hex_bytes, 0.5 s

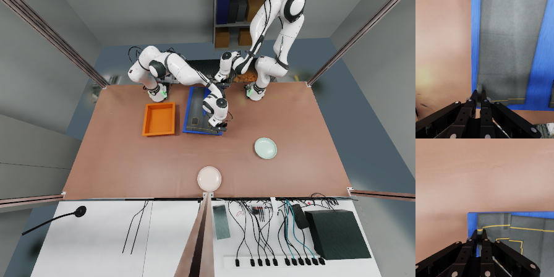R 80 934 436, 1 100 -2, -100 1 8, 12. L 127 930 860, 0 100 3, -100 0 8, 11. Camera 1051, -2 94 34, 100 2 0

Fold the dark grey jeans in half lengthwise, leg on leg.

7F2AA43E2979802815FFF7CEB2F4A88C6800806FFF
